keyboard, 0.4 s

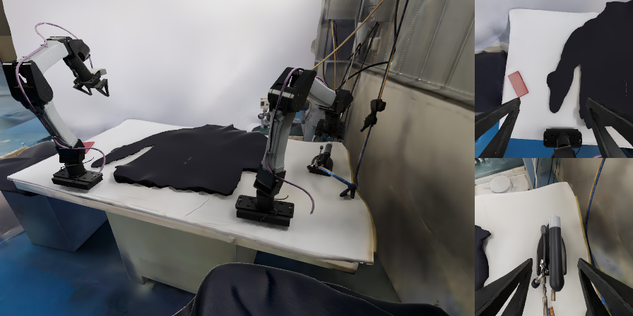R 405 432 966, 26 80 54, 90 -1 -43, 64. L -654 271 1125, 11 88 45, 97 0 -25, 90. Camera 595, 0 48 88, 100 0 0

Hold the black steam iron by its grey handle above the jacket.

R> d1 f2 x1
